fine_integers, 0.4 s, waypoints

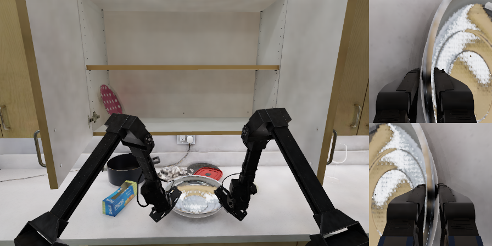R 483 -169 51, 82 5 -57, -39 -67 -63, 10. L 479 75 51, 82 -2 -57, 41 -67 62, 13. Camera -315 17 628, 97 -1 -25, -1 -100 0
48274,-16882,5117,-22699,9663,-11590,1019,47863,7482,5075,22675,9940,11782,1251

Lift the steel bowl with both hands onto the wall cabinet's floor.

40749,-14533,18547,-22707,9786,-11531,0,40320,10100,18583,22747,9872,11775,0
